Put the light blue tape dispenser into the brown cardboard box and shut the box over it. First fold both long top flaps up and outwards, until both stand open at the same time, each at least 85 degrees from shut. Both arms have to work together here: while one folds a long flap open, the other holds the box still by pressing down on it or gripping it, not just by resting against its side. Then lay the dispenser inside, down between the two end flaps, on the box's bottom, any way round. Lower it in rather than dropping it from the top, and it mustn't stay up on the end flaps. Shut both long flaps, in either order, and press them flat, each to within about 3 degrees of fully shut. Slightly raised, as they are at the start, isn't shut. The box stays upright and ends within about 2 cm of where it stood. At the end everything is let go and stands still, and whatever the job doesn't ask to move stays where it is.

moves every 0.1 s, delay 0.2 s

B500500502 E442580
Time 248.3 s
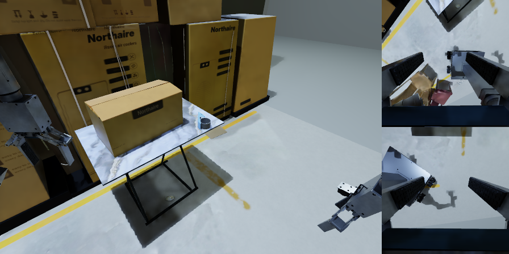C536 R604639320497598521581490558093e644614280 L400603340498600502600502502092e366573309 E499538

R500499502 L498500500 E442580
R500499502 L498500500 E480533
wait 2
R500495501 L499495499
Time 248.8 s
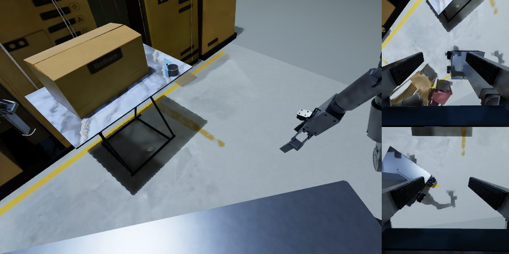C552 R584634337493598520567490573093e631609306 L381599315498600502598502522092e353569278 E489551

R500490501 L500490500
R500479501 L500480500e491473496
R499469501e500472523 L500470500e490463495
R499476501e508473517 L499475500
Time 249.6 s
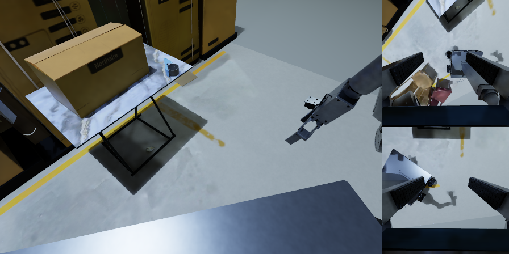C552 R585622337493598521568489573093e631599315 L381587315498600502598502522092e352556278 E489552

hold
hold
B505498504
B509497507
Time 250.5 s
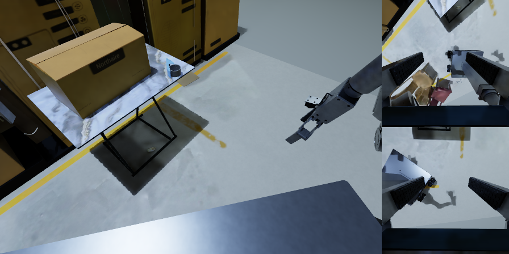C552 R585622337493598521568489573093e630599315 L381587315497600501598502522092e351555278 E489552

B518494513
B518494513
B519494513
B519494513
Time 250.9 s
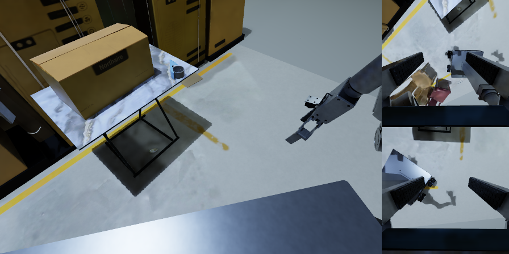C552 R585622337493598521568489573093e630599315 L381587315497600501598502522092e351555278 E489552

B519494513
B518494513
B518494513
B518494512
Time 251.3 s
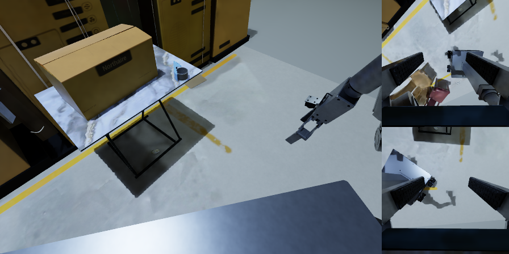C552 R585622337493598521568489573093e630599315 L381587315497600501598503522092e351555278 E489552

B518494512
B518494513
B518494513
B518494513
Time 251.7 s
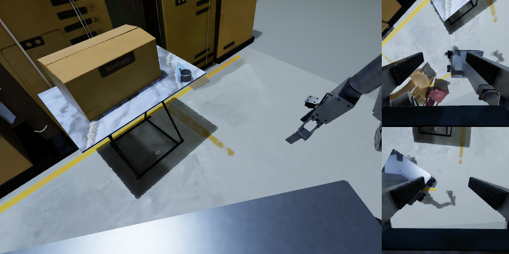C552 R585622337493598521568489573093e630599315 L381587315497600501598503522092e351555278 E489552

B518494513
B518494513
B519494513
B519494513
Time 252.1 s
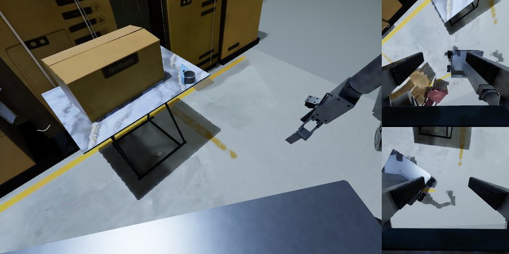C552 R585622337493598521568489573093e630599315 L381587315497600501598503522092e351555278 E489552

B519494512
B518494512
B518494512
B518494513
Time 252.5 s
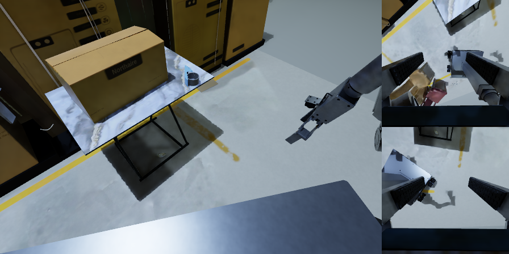C552 R585622337493598521568489573093e630599315 L381587315497600501598503522092e351555277 E489552

B518494513
B518494513
B518494513
B518494513
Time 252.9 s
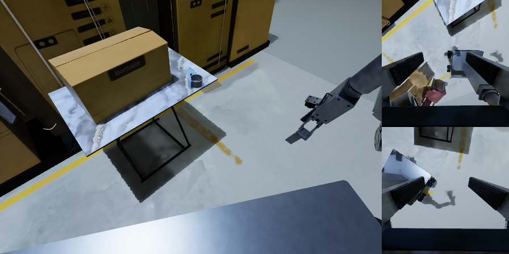C552 R585622337493598521568489573093e630599315 L381587315497600501598503522092e351555278 E489552

B518494513
B518494513
B518494513
B518494513
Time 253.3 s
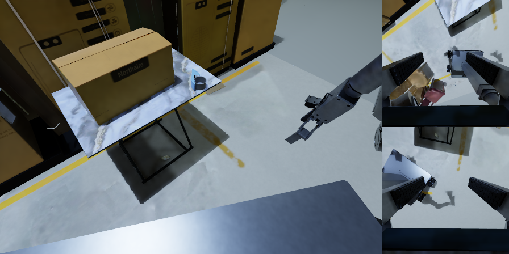C552 R585622337493598521568489573093e630599315 L381587315497600501598503522092e351555278 E489552

B518494512
B518494512
B518494513
B518494513
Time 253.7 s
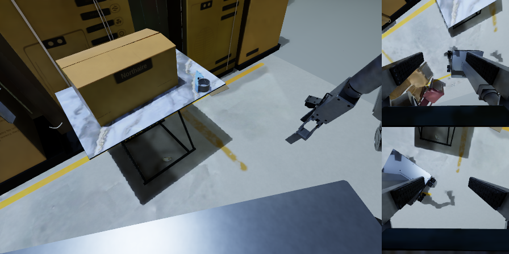C552 R585622337493598521568489573093e630599315 L381587315497600501598503522092e351555278 E489552

B518494513
B518494513
B518494513
B518494513
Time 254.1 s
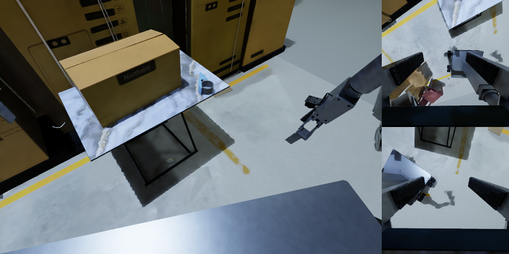C552 R585622337493598521568489573093e630599315 L381587315497600501598503522092e351555278 E489552

B518494512
B519494512
B519494513
B518494513
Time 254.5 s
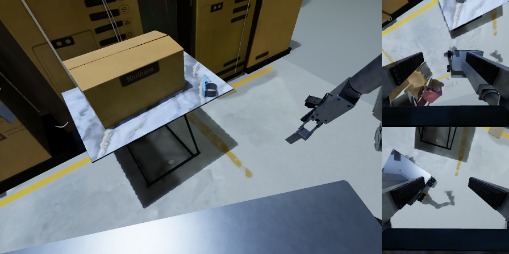C552 R584622337493598521568489573093e630599315 L381587315497600501598503522092e351555277 E489552

B518494513
B518494513
B518494513
B518493512
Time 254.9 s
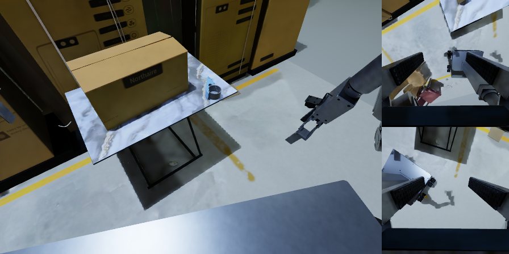C552 R584622337493598521568489573093e630599315 L381587315497600501598503522092e351555278 E489552

B518493512
B518493513
B518494513
B518494513
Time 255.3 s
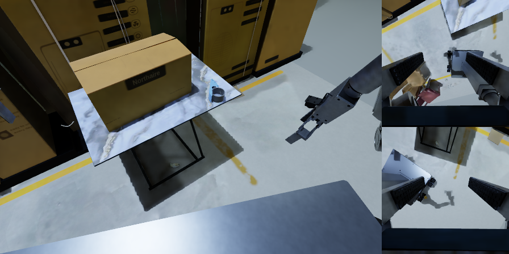C552 R584622337493598521568489573093e630599315 L381587315497600501598503522092e351555278 E489552

B518494513
B518494513
B518494513
B518495512
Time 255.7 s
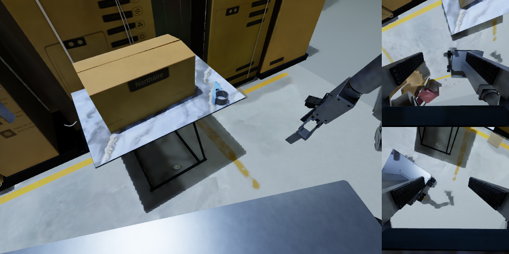C552 R584622337493598521568489573093e630599315 L381587315497600501598503522092e351555278 E489552

B518495512
B518495513
B519495513
B519495513
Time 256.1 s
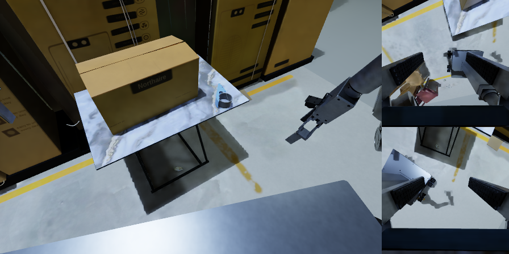C552 R584622338493598521568489573093e630599315 L381587315497600501598503522092e351555278 E489552

B519495513
B519495513
B518495513
B518495512
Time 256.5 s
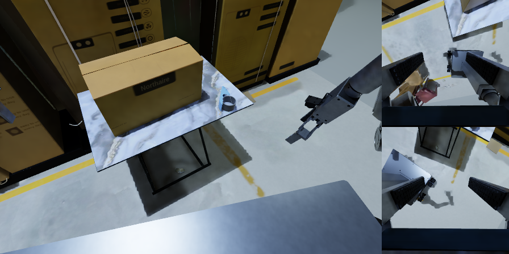C552 R584622338493598521568489573093e630599315 L381587315497600501598503522092e351555278 E489552

B518495512
B518495513
B519495513
B519495513
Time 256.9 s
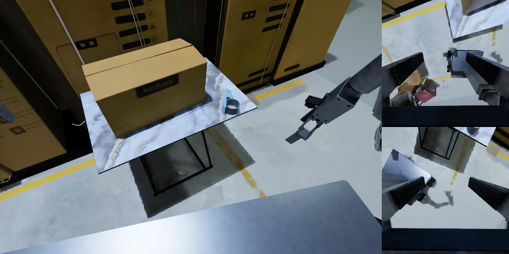C552 R584622338493598521568489573093e630599315 L381587315497600501598503522092e351555277 E489552

B519495513
B519495512
B518495512
B518495513
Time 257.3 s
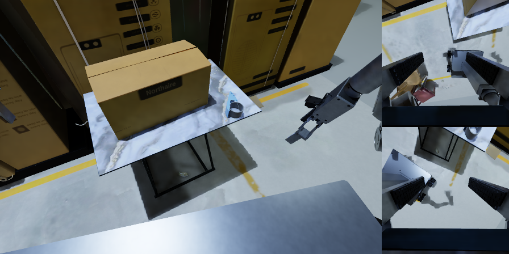C552 R584622338493598521568489573093e630599315 L381587315497600501598503522092e351555277 E489552

B518495513
B518495513
B519495513
B519495513
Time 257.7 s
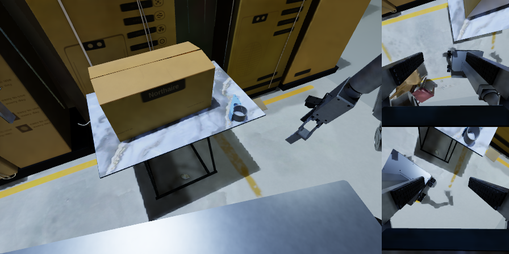C552 R584622338493598521568489573093e630599315 L381587315497600501598503522092e351555278 E488552

B519495512
B519495512
B518495513
B518495513
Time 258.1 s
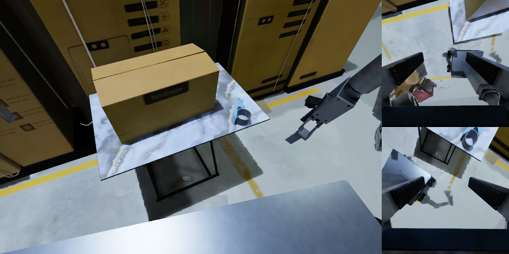C552 R584622338493598521568489573093e630599315 L381587315497600501598503522092e351555277 E488552

B518495513
B519495513
B519495513
B519495513
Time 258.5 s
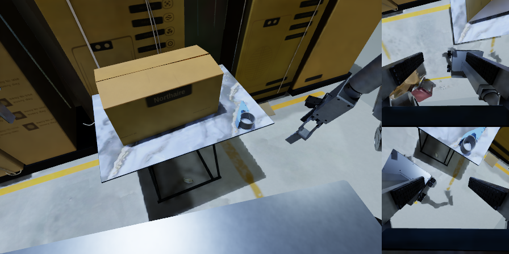C552 R584622338493598521568489573093e630599315 L381587315497600501598503522092e351555277 E488552

B519495513
B518495513
B518495512
B518495512
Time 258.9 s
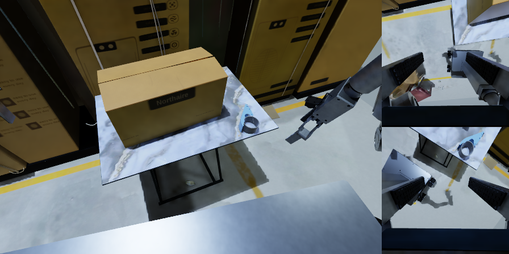C552 R584622338493598521568489573093e630599315 L381587315497600501598503522092e351555277 E488552

B519495512
B519495513
B519495513
B519495513
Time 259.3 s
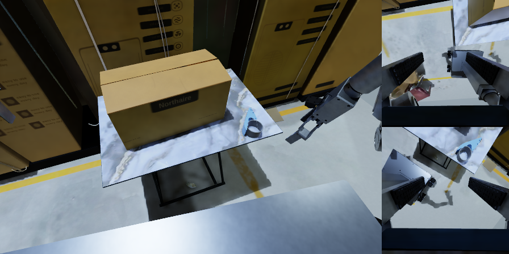C552 R584622338493598521568489573093e630599315 L381587315497600501598503522092e351555277 E488552

B518495513
B518495513
B518495513
B519495513
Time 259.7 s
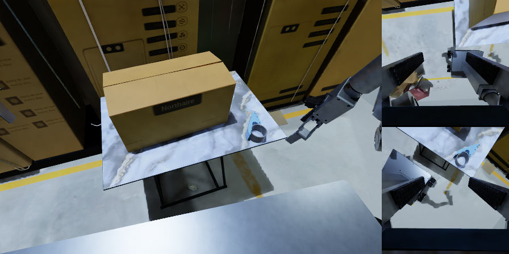C552 R584622338493598521568489573093e630599315 L381587315497600501598503522092e351555277 E488552

B519495513
B519495512
B519495513
B518495513
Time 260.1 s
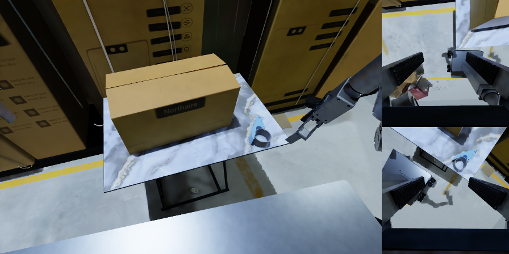C552 R584622338493598521568489573093e630599315 L381587315497600501598503522092e351555277 E488552

B518495513
B518495513
B519495512
B519495513
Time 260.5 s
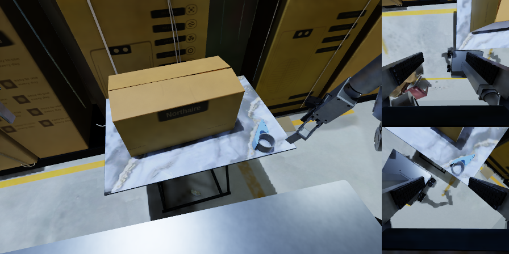C552 R584622338493598521568489573093e630599315 L381587315497600501598503522092e351555278 E488552

B519495513
B519495513
B518495512
B518495513
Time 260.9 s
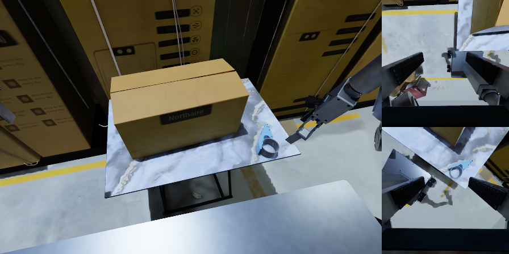C552 R584622338493598521568489573093e630599315 L381587315497600501598503522092e351555277 E488552

B518495513
B519495513
B519495513
B519495513
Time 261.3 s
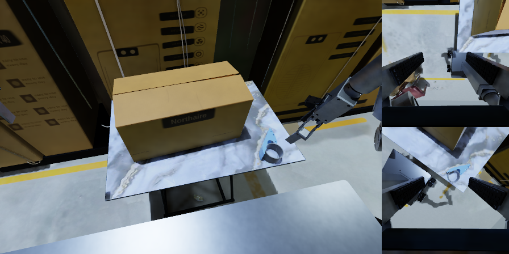C552 R584622338493598521568489573093e630599315 L381587315497600501598503522092e351555277 E488552

B519495513
B518495512
B518495512
B518495512
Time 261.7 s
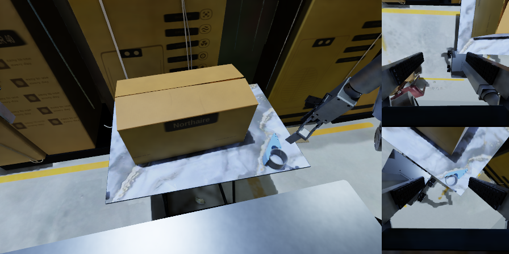C552 R584622338493598521568489573093e630599315 L381587315497600501598503522092e351555277 E488552

B519495513
B519495513
B514496510
B509497506
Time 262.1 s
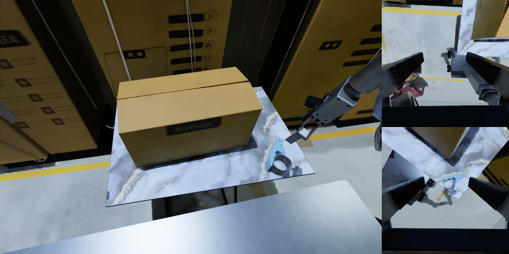C552 R584622338493598521568489573093e630599315 L381587315497600501598502522092e351555277 E488552

hold
hold
hold
R500493500e500493500 L500493500e500493500
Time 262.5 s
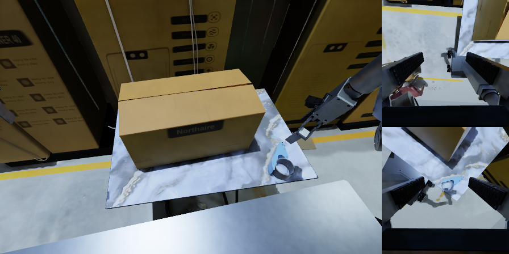C552 R584622338493598521568489573093e630599315 L381587315497600501598503522092e351555277 E488552

R500486500e500486500 L500486500e500486500
R500482500e500482500 L500482500e500482500
R500482500e500482500 L500482500e500482500
R500483500e500483500 L500482500e500482500
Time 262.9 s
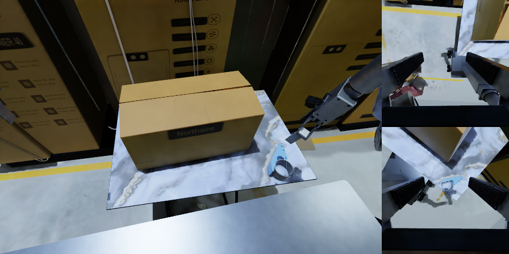C552 R584622338493598521568489573093e630599315 L381587315497600501598502522092e351555277 E488552

R500483500e500483500 L500482500e500482500
R500482500e500482500 L500483500e500483500
R500482500e500482500 L500483500e500483500
R500483500e500483500 L500482500e500482500
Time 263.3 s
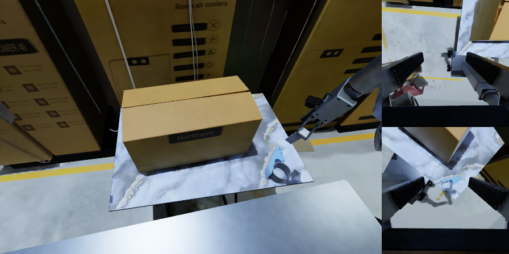C552 R584622338493598521568489573093e630599315 L381587315497600501598503522092e351555277 E488552

R500483500e500483500 L500482500e500482500
R500482500e500482500 L500482500e500482500
R500482500e500482500 L500482500e500482500
R500482500e500482500 L500483500e500483500
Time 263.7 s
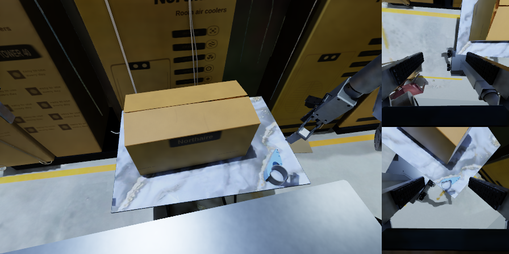C552 R584622338493598521568489573093e630599315 L381587315497600501598503522092e351555277 E488552

R500482500e500482500 L500483500e500483500
R500483500e500483500 L500482500e500482500
R500483500e500483500 L500482500e500482500
R500482500e500482500 L500482500e500483500
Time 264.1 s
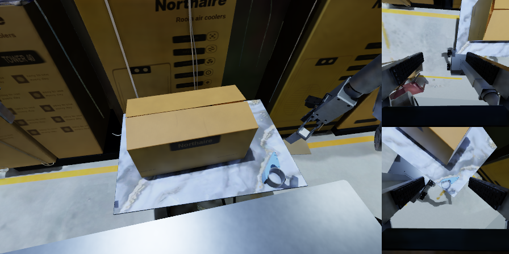C552 R584622338493598521568489573093e630599315 L381587315497600501598503522092e351555277 E488552

R500488500e500488500 L500489500e500489500
R500496500e500496500 L500496500e500496500
Re500500499 Le500499500
Re500499500 Le500499500
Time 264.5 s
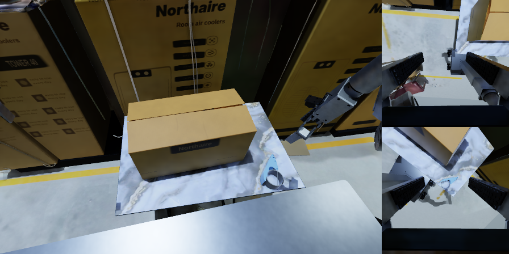C552 R584622338493598521568489573093e631599315 L381587315497600501598502522092e351555277 E488552

Re500499500 Le500499500
Re500499500 Le500499500
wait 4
R500501506499502503500 L503505505501499497500
R500502512498504506500 L507510510502499494500
R500506524495509513500 L515521519504498489500
R499509534493513518500e530505473 L521530526505497484500
R500510537493514519500e525506474 L523533528505497482500
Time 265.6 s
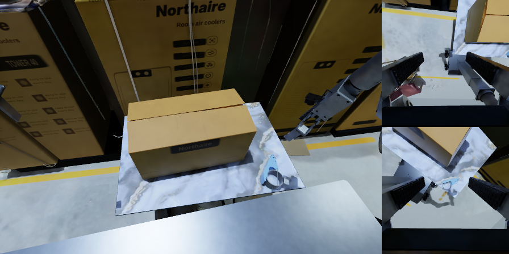C552 R584623342486597518571497570093e634600312 L383590319504600504597495523092e350559276 E488552

R500510538493514520500 L523534529506497482500
R499511538493514520500 L523535530506497482500
R499511538493514520500 L524535529506496482500
R497511537493514521500 L524534529506496482500
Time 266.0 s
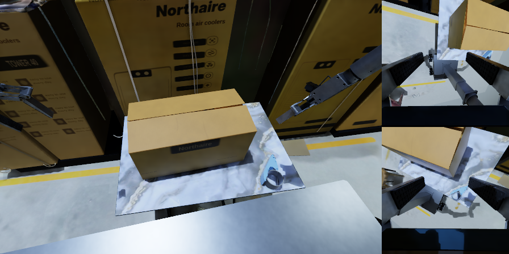C552 R583627358461591514581527553093e642603303 L394604331530594513591467525092e348576271 E488552

R496512537493513521500 L524534529505497481500
R495512537493513520500 L524534528505497481500
R494512537492514520500 L525534528506496482500
R492513537492514520500 L526534529505496482500
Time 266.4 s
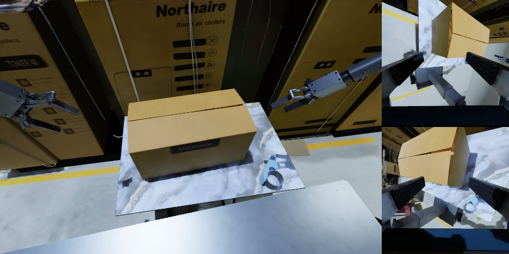C552 R582632375438577516577556531093e641608299 L404618345555580524577441525092e351595264 E488552

R490513537493513520500 L526532529505497481500
R486513535493513520500 L527530528506497481500
R482513532493513520500 L529530528505497482500
R476512526493513520500 L532526528505497482500
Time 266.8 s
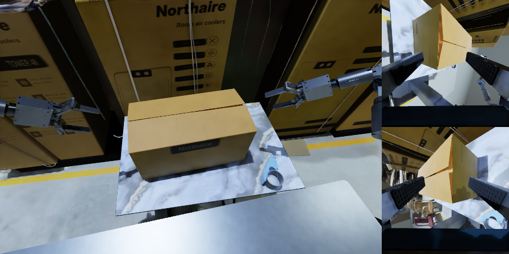C552 R579637389423559522563577512093e636611300 L414630356571563533559422521092e359609258 E488552

R471511521493513520500 L534520527505496482500
R477507512495510514500 L527512519503497487500
R484503505497506509500 L518505512502499491500
R492501502499502504500 L509501506501500496500
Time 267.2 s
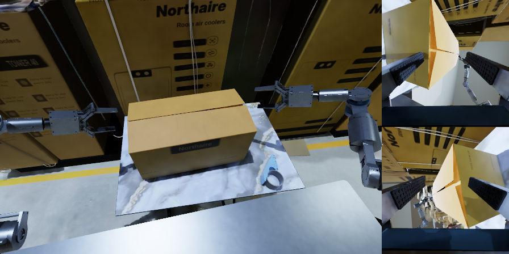C552 R568642402413536534535593491093e626619298 L428642369584536541533407516092e372620258 E488552

L502499501
hold
hold
hold
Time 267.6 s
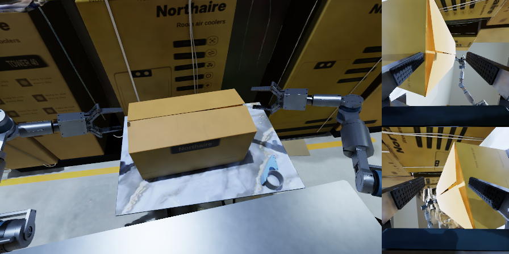C552 R565643403412531537529595488093e623622296 L431643372585531542528405514092e376621259 E488552

R496500499 L503500501
R490502498 L505501502
R485502498 L508503504
R482502498500501500500 L509504504
R482501500 L507502503
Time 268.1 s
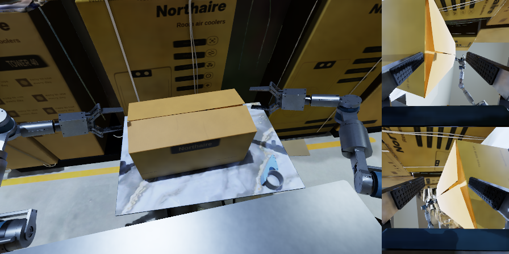C552 R563643403412531537528595488093e622623295 L433644372585531542527405514092e376621259 E488552

R482501501 L504501502
R484501503 L502500501
R486501505
R488502508
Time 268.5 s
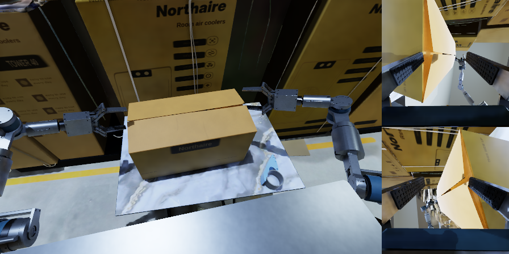C552 R555643403413531538528595488093e619625294 L435644373585531542527405514092e378621260 E488552

R489502510
R493504506
R497505503
R499504501
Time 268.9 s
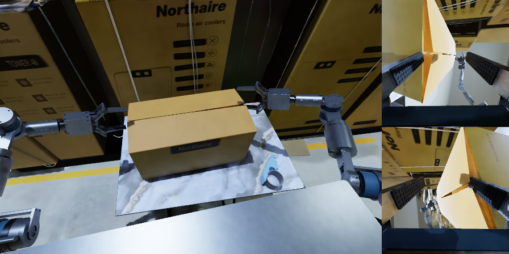C552 R550645406413531538528595487093e616625296 L435644373585531542527405514092e378621260 E488552

R499503501
R500503500
R500502500
hold
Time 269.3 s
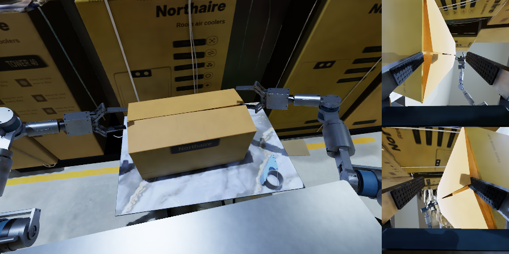C552 R549645407412530538527595488093e615624297 L435644373585531542527405514092e378621260 E488552

hold
hold
R500502500
hold
hold
R500502500
hold
R500502499
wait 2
R500503500 L502500500
R500504500 L504500500
R500505500 L508500501
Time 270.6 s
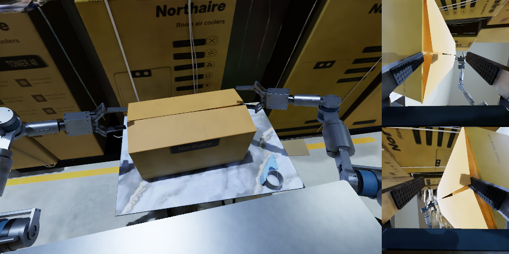C552 R549645407412530538527596488093e615624297 L435644373585531542527405514092e378621260 E488552

R500506500 L512501503
R500504500 L515500501
R500504500 L516498499
R500504500 L514493496
